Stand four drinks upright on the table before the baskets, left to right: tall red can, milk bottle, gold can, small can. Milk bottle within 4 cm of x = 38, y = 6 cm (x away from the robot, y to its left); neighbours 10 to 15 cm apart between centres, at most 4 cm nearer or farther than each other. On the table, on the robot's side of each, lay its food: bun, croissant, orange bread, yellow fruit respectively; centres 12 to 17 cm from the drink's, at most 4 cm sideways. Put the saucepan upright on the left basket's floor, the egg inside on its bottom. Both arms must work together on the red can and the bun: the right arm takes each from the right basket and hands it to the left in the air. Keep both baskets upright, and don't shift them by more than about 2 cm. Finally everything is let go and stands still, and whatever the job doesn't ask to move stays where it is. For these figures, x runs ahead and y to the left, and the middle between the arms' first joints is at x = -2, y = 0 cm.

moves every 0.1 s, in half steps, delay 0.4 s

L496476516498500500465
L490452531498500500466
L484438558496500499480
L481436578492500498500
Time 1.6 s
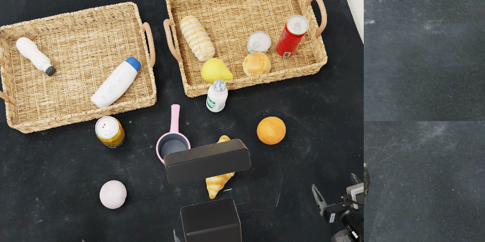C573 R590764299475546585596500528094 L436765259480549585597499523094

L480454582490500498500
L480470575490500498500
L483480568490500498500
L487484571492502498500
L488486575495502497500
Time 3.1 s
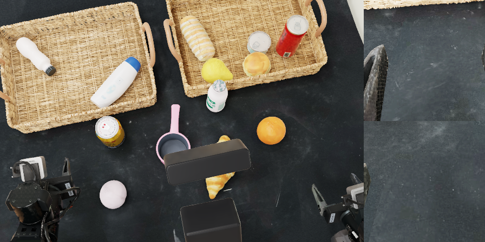C573 R590764299475546585596500528094 L433745306487557581598498517061

L560512550498508500500
L565512547498508500500
L568512543498508500500
L569512537498506500500
L572512532498508500500
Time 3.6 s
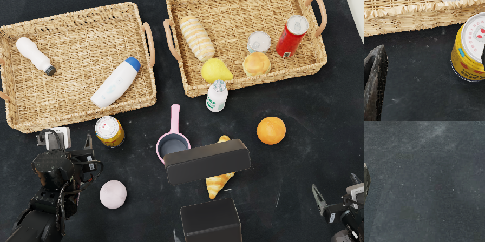C573 R590764299475546585596500528094 L445746320491558581599498512061

L573512530500508500500
L574512526500506502500
L577514523500506502500
L577512521500508502500
L578514517500508502500
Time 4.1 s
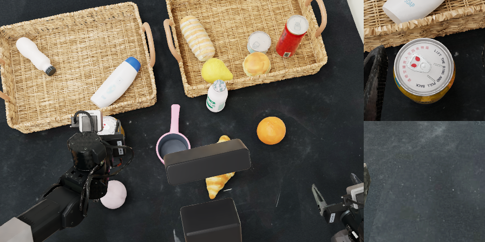C573 R590764299475546585596500528094 L461747328496558582600498506061

L577514515500506502500
L573516512498506501500
L550512508
L540512506
L536512503500502500500
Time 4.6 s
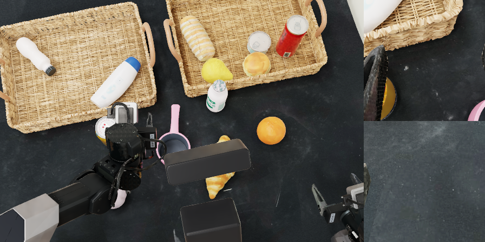C573 R590764299475546585596500528094 L479748332499557582600499501061

L538512503
L530512503
L524508504500502502500
L520508503
L518506502
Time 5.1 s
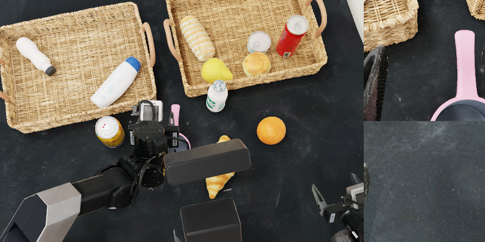C573 R590764299475546585596500528094 L489750333501558582600500499061

L518508502
L518506502
L516506502
L510504500
L504504501
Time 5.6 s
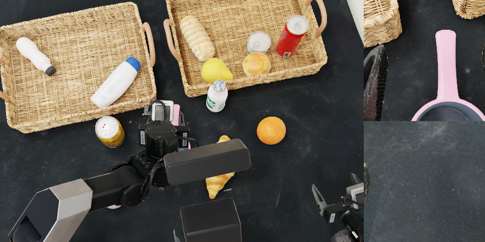C573 R590764299475546585596500528094 L494751334501558582600500498061

hold
hold
L502526507500502500491
L505552514500502498491
L505578514500502502495
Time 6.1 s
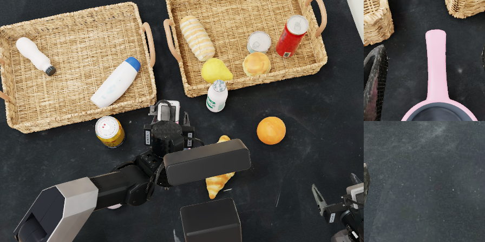C573 R590764299475546585596500528094 L496751334502558581600501498061

L506588510
L505566503
L504560501
L503558503
L500560502
L502556499
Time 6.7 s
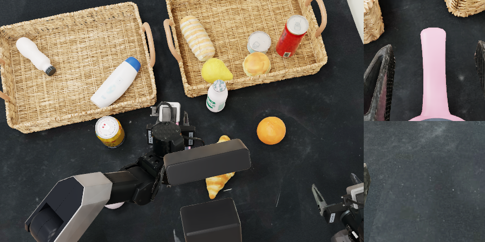C573 R590764299475546585596500528094 L497764337502557582600500498052

L502532499498502501460
L500516498498502501460
L498506500500502500462
L498504500500500500481
L498504500500500500482
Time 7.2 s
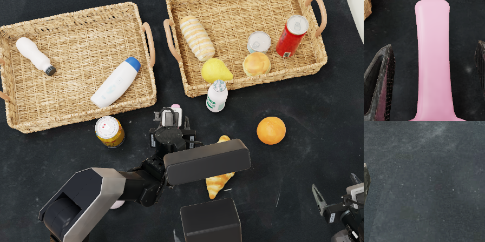C573 R590764299475546585596500528094 L498774338502557582600500497038

L498504500500500502482
L498484500
L499466498
L498438500
L499412504
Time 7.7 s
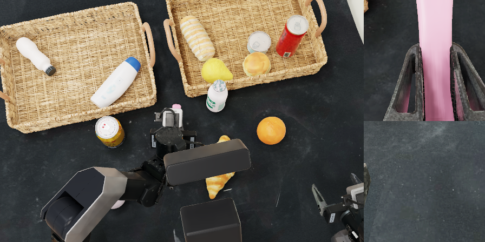C573 R590764299475546585596500528094 L498775338503557582600499497018

L498430508505498495490
L499460506503498495490
L498488501
L500494500
L500492502
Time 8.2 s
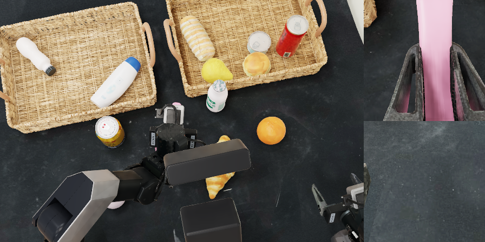C573 R590764299475546585596500528094 L498764337503558582600501496018

L500492502
L500492502
L500494502
hold
hold
hold
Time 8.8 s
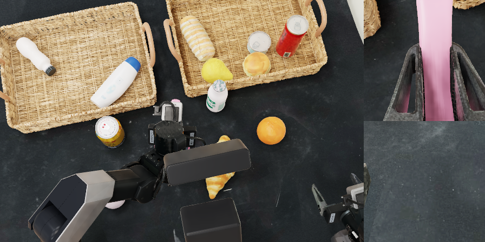C573 R590764299475546585596500528094 L497763338503558581600500497018

R498476518496500499500 L500464500502504500490
R493452535492500498500 L498430501502508500490
R483434560488498499500 L471402516502510499490
R480432573484500496500 L447394530503510497490
R476450574483498496500 L429424536503506497490
R480466571484500496500 L427454538505506497490
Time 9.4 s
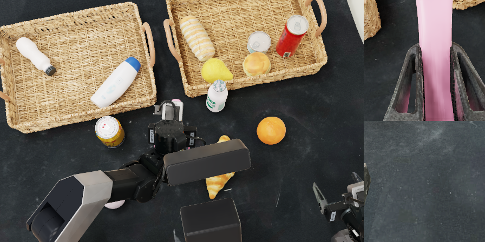C573 R590761300476546585596499528094 L498760337504559581600501494018

R478476565486498497500 L427478536502506500490
R484488541490498498500 L454492522
R489492547490502498500 L451492523502504500490
R486492556490502498500 L446498528500508500490
R482484572490504498500 L425500535500504502490
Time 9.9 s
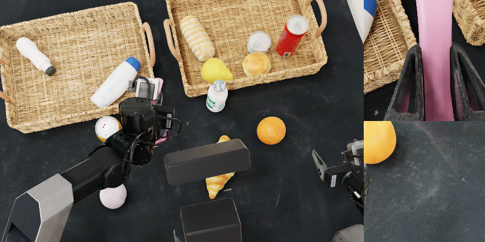C573 R585745318476554581596500528094 L484744345512558581599500485018

R484494548490502500500 L451496523
R475500545492502500500 L451498523502504500490
R467502552492502500500 L446500528500508500490
R450498562491498502500 L425500537500504502490
R467504543492500500500 L455502526
